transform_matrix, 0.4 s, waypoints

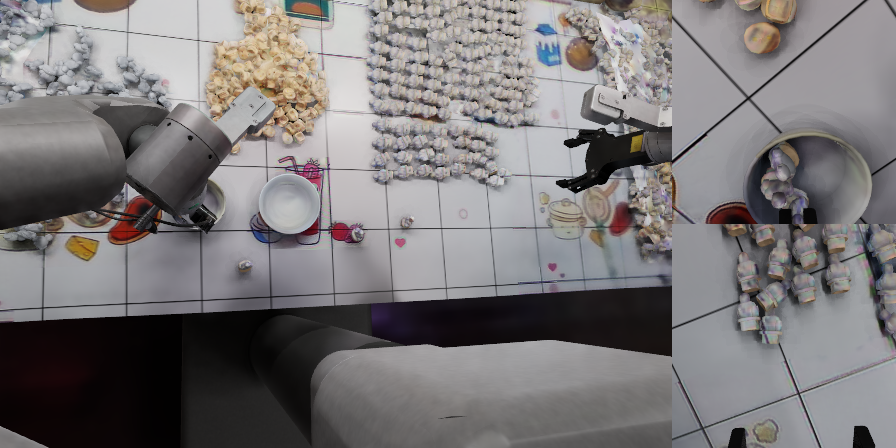R 331 -402 103, 6 16 -99, 94 -34 0, 68. L 259 224 40, 1 -1 -100, -62 -78 0, 7. Camera 146 212 699, 13 -30 -94, -5 -95 30
right matrix: 0.336 0.940 0.061 0.331 0.927 -0.341 0.156 -0.402 0.168 0.004 -0.986 0.103; gripper: 0.068
left matrix: 0.785 -0.620 0.005 0.259 -0.620 -0.785 -0.006 0.224 0.008 0.002 -1.000 0.040; gripper: 0.007

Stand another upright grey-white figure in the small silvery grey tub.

right matrix: 0.337 0.940 0.061 0.331 0.927 -0.342 0.155 -0.402 0.166 0.005 -0.986 0.103; gripper: 0.070
left matrix: 0.780 -0.626 0.006 0.260 -0.626 -0.780 -0.006 0.225 0.008 0.002 -1.000 0.037; gripper: 0.022
